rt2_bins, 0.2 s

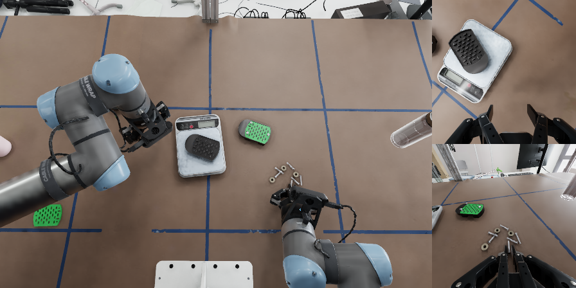R 323 -258 15, 68 -19 -71, -26 -97 1, 12. L 485 167 61, 0 0 -100, -63 78 0, 78. Camera 192 -21 786, 33 -1 -94, 0 -100 1

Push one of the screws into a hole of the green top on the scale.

0 128 128 128 128 128 128 217 139 171 124 128 128 92 28
